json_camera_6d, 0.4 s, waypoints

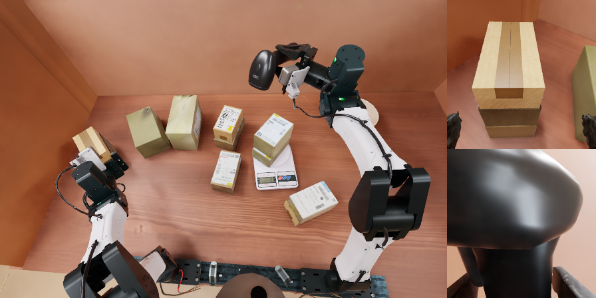R 148 -252 625, -80 -52 30, 13 -64 -75, 55. L -408 47 756, -50 -44 75, 81 -55 21, 91. Camera 822, -9 -49 -86
{"right": {"position": [0.148, -0.252, 0.625], "rotation": [-0.582, 0.566, -0.583, 0.131, -0.643, -0.755], "gripper": 0.055}, "left": {"position": [-0.408, 0.047, 0.756], "rotation": [-0.320, -0.711, -0.626, 0.806, -0.551, 0.215], "gripper": 0.091}}

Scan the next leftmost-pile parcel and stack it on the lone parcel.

{"right": {"position": [0.148, -0.252, 0.626], "rotation": [-0.581, 0.567, -0.584, 0.129, -0.644, -0.754], "gripper": 0.015}, "left": {"position": [-0.427, 0.042, 0.750], "rotation": [-0.317, -0.697, -0.643, 0.777, -0.580, 0.246], "gripper": 0.092}}
